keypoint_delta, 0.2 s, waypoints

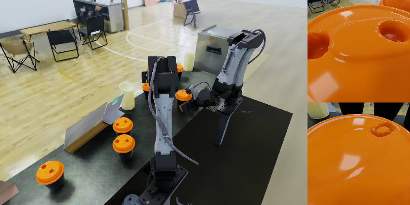R 170 631 819, -76 45 47, 52 -1 85, 70. L 6 537 941, -5 47 88, 100 0 5, 93. Camera 663, 0 61 79, 100 0 0

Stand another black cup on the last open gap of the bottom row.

R500500500503500504497500496 L501467471505497502496497501
